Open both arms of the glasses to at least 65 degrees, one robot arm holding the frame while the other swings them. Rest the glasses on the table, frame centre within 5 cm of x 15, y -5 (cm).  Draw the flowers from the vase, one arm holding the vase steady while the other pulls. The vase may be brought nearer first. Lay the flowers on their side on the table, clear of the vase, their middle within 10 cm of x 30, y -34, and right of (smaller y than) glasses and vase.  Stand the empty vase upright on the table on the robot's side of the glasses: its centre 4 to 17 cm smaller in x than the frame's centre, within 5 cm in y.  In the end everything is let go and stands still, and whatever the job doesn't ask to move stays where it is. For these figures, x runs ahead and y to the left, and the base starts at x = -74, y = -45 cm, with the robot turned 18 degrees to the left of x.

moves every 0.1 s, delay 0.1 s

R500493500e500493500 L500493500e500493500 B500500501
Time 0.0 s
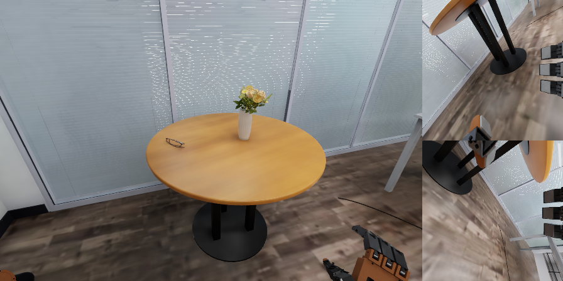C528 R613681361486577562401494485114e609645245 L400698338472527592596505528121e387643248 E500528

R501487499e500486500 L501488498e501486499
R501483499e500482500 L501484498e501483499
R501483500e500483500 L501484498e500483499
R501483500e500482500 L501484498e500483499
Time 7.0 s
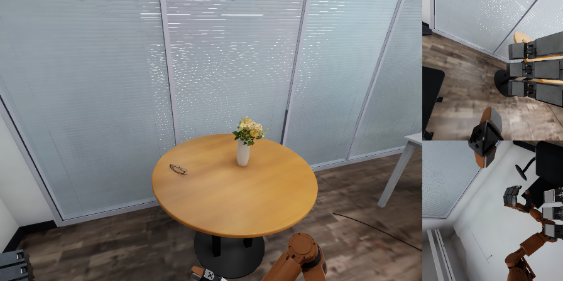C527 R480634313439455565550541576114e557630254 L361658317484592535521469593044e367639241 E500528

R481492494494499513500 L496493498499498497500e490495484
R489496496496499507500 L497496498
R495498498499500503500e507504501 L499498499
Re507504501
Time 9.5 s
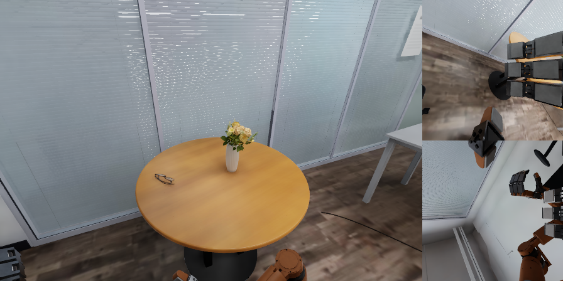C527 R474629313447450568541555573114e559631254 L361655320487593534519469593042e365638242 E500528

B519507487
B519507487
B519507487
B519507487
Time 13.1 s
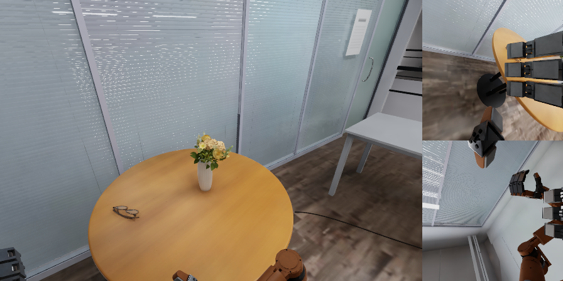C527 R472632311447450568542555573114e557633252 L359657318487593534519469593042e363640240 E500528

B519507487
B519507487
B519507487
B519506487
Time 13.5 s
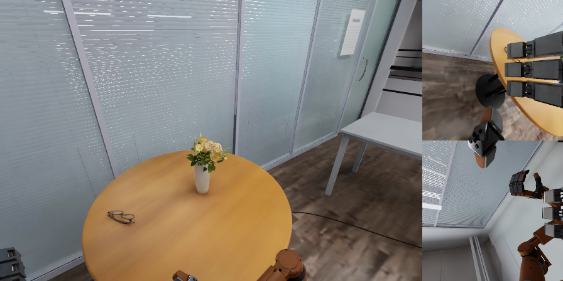C527 R477632310446450567540555573114e563633253 L363657316486593534517469593042e369640238 E500528

B519506487
B519506486
B519506487
B519506487
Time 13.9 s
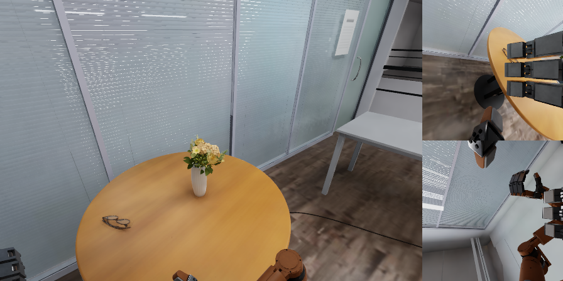C528 R472630312447450568542555572114e557632253 L359656319487593534519469593042e363638241 E500528

B519505487
B519505487
B519505487
B519505487
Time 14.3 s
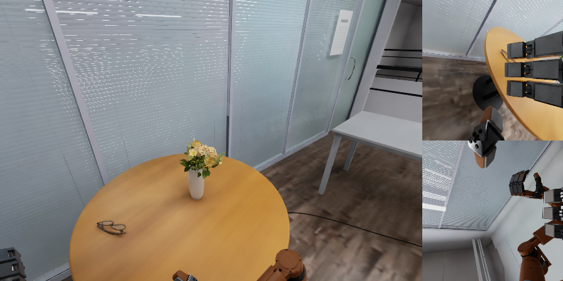C528 R472631311447450568542555573114e558632252 L359656319487593534519469593042e363639241 E500528

B519504487
B519504487
B520504487
B520504487
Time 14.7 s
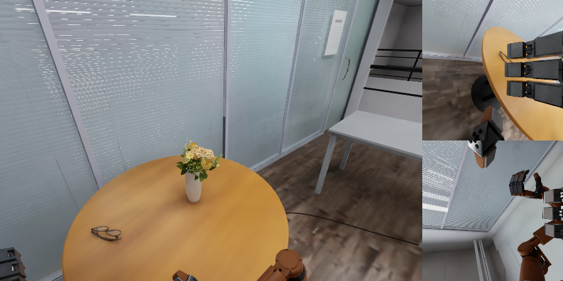C528 R475632307446450567540555573114e561633250 L362657312486593534517469593042e367640234 E500528

B520504487
B520504486
B520504486
B520504487
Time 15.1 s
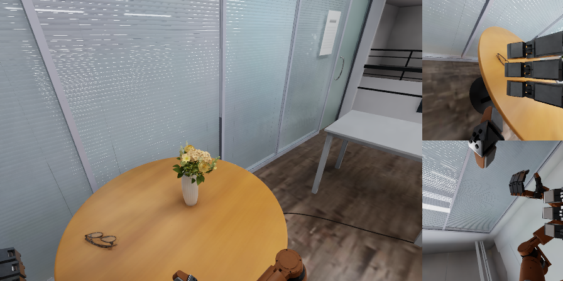C527 R472626314446450568541555573114e558627255 L359651320487593534518469593042e364634242 E500528

B520504487
B520504487
B519504487
B519505487
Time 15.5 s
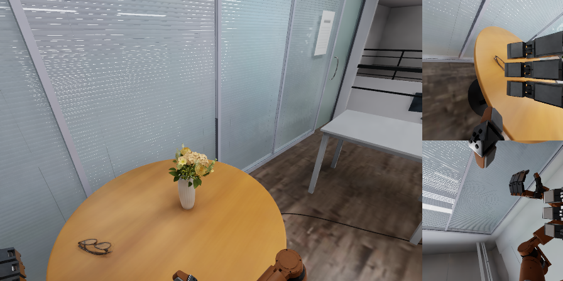C527 R470631311446450568541555573114e556632253 L357656317487593534518469593042e362639239 E500528

B519505487
B520505487
B520504487
B520504487
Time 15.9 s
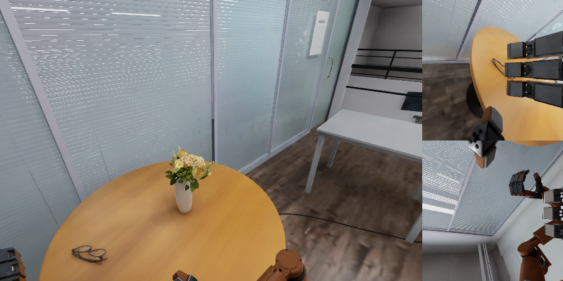C527 R474632313447450568542555573114e559633253 L361657320487593534519469593042e365640242 E500528

B520504486
B520504487
B520504487
B520504487
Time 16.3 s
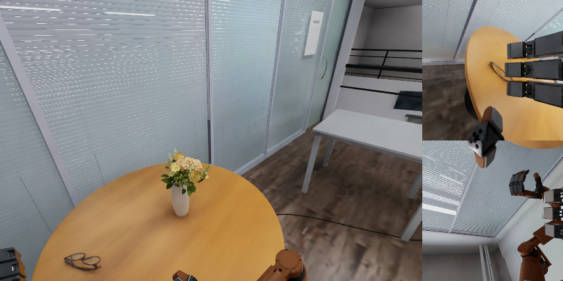C528 R473630312446450568541555573114e559631254 L360655318487593534518469593042e365638240 E500528

B520504487
B520504487
B520504487
B519505486
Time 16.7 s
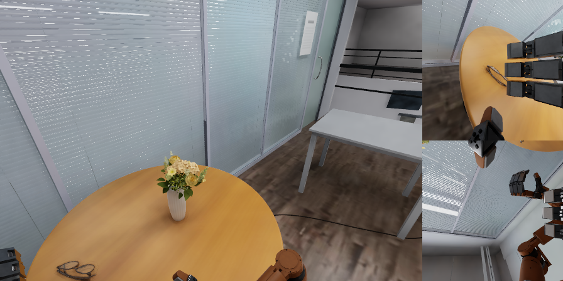C527 R472632313446450568541555573114e558633255 L359657319487593534518469593042e364640241 E500528

B519505486
B519505486
B520504487
B520504487
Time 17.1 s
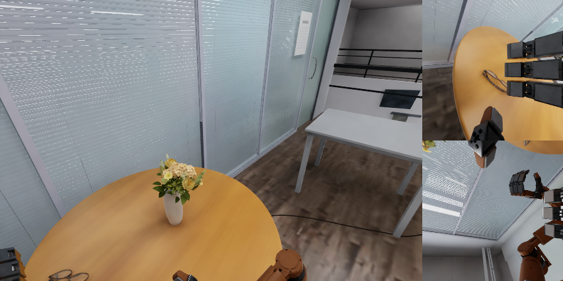C527 R476629312447450568542555572114e561631253 L363655320487593534519469593042e367637242 E500528

B520504487
B520504487
B520504487
B520504487
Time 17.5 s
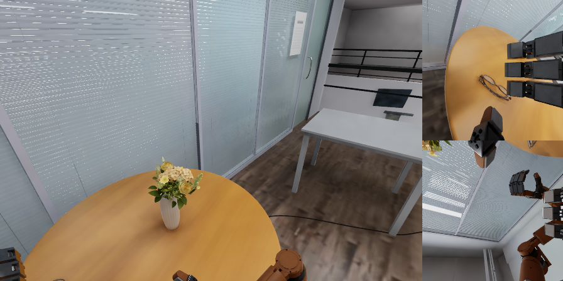C527 R473629313447450568541555573114e559630254 L360654320487593534519469593042e365637242 E500528

B520505487
B520505487
B520505487
B520505487
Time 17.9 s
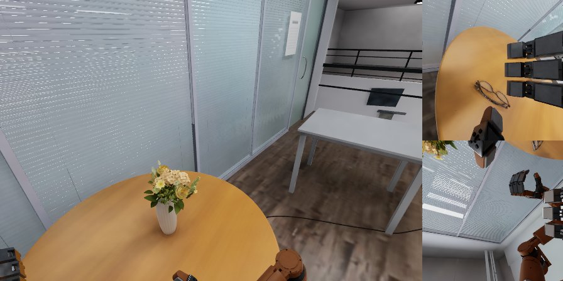C528 R475627310447450568541555573114e561628252 L362652317487593534518469593042e367635239 E500528

B520504487
B520504487
B520504487
B515503490
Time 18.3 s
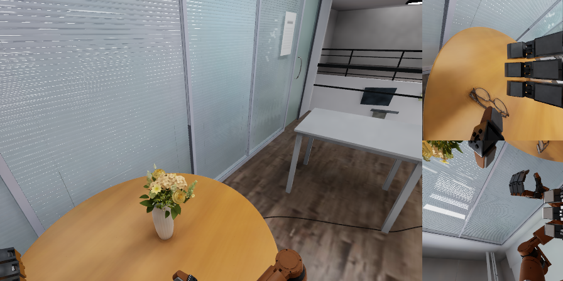C528 R473629311447450568542555573114e558631252 L360655318487593534519469593042e364637240 E500528

B510502493
B506501496
hold
hold
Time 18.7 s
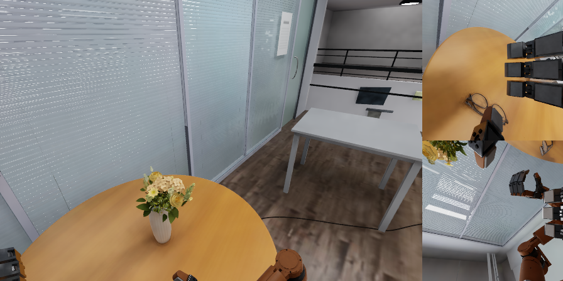C527 R474629311446450568541555573114e560631254 L360655317487593534518469593042e366637239 E500528

hold
hold
E558588
E558588
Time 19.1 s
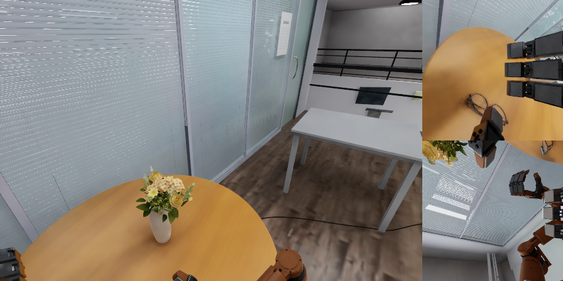C527 R474629311446450568541555573114e560631254 L360655317487593534518469593042e366637239 E501530

E520541
E501508
hold
hold
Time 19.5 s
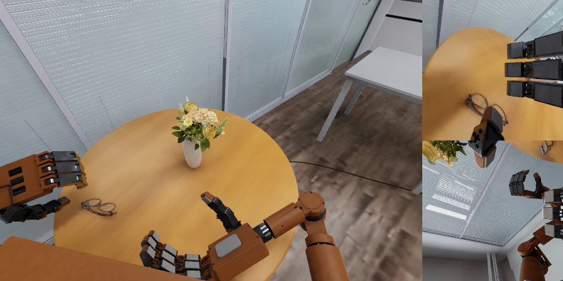C545 R485620310460450576554555564114e559622237 L375645337493593536535469588042e366628260 E511546

L500503500
L500506501
L501513501
L502519502e496498496
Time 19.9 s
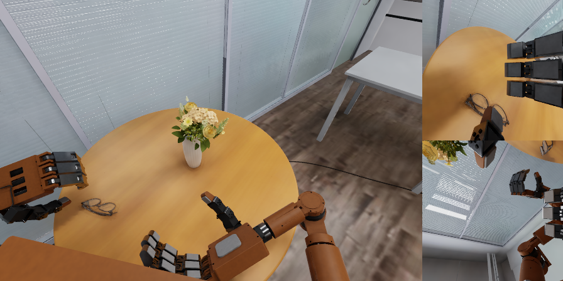C545 R485620310460450576554555564114e559622237 L375648337493593536534469588042e366628259 E511546

L503526502e495497498
L503530502
L503527502
L503522502500501499500
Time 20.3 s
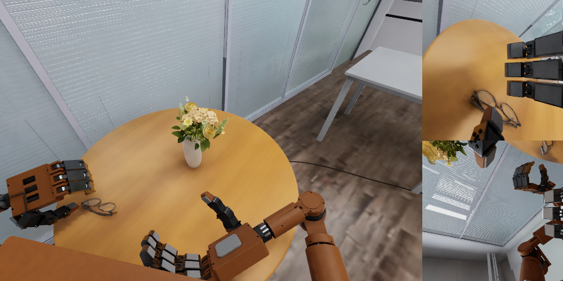C545 R485620310460450576554555564114e559622237 L376659338493593536534469589042e365628259 E511546

L502514502
L501508501
L500504500
hold
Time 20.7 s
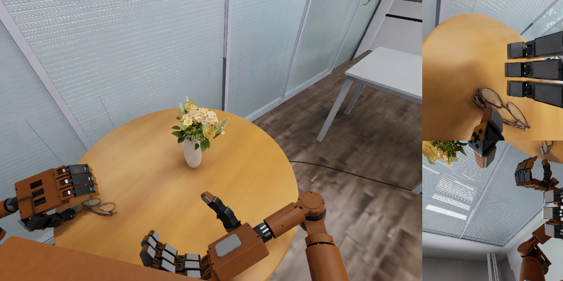C545 R485620310460450576554555564114e559622237 L377665339494593536535468588042e365627262 E511546

hold
hold
L501501501
L501503501
L502506502
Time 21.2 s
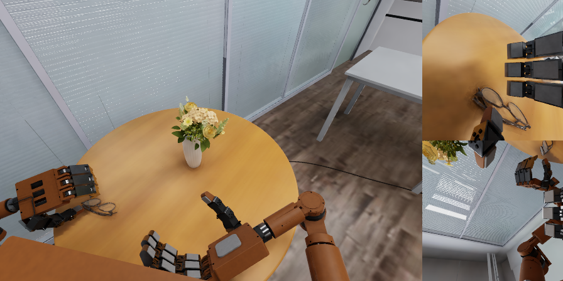C545 R485620310460450576554555564114e559622237 L377665339494593536535468588042e365627262 E511546

L502509503
L503511504
L504513505
L503512504
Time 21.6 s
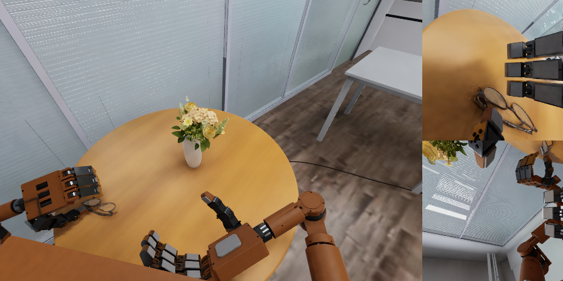C545 R485620310460450576554555564114e559622237 L378670341494593536535468588042e365627264 E511546

L502510504
L502506503500501500493
L501504501500501500493
L500502501500500500487
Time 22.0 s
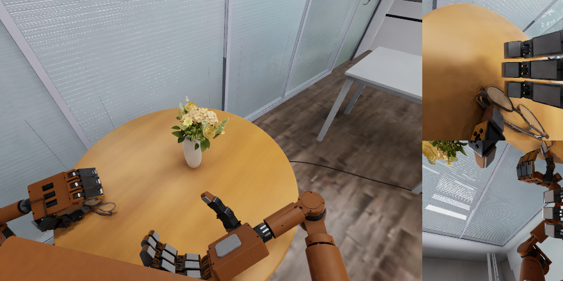C545 R485620310460450576554555564114e559622237 L379674342494593536535468588034e364626267 E511546

L500500500500500500486
hold
hold
hold
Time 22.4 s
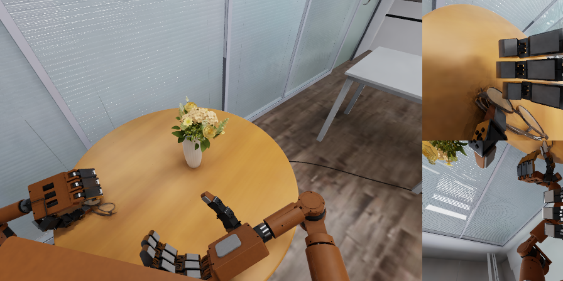C545 R485620310460450576554555564114e559622237 L379674343494593537535467588020e364626268 E511546

hold
hold
L500500500500500500489
L500500500500500500489
L501500500500500500505
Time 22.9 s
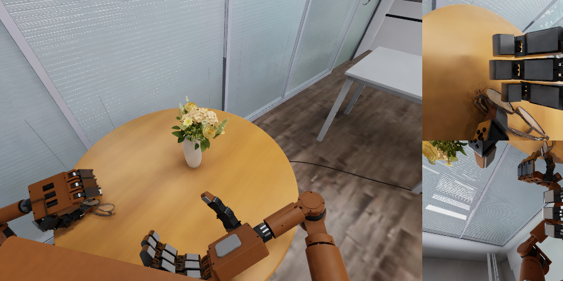C545 R485620310460450576554555564114e559622237 L379674343494593537535467588006e364626268 E511546

hold
hold
hold
L500499500500500500495
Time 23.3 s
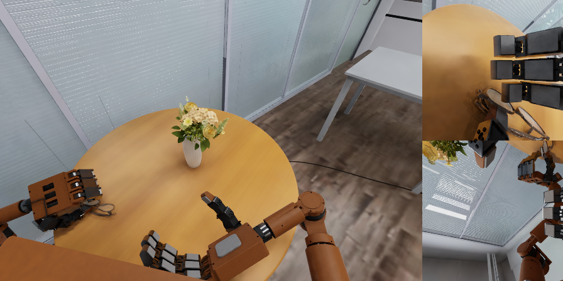C545 R485620310460450576554555564114e559622237 L379674343494593537535467588007e364626268 E511546

L500499500500500500495
hold
hold
hold
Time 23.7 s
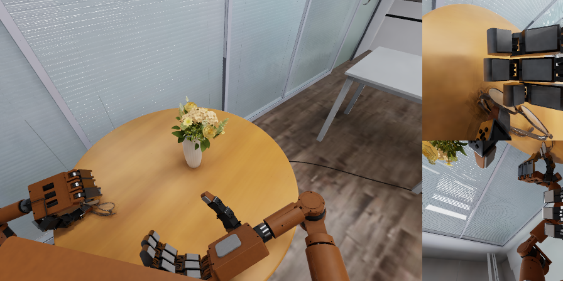C545 R485620310460450576554555564114e559622237 L379674343494593537536468588000e364626268 E511546

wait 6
L500496500
L500492500
L501481500
R500500501e515507502 L503472500
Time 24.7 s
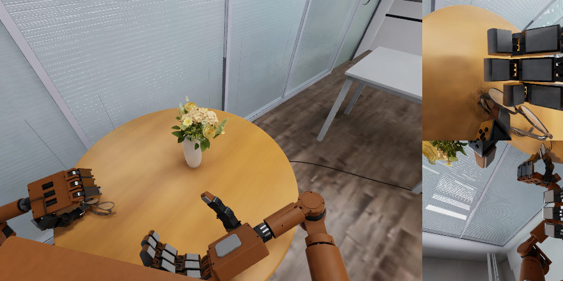C545 R485620310460450576554555564114e559622237 L379671343494593536536468588000e365626267 E511546

R499500501e519509502 L510468499497500500500
R500500501 L518465498494500501500
R500501500 L529468497490501501500
R499502500 L539473496485502500500
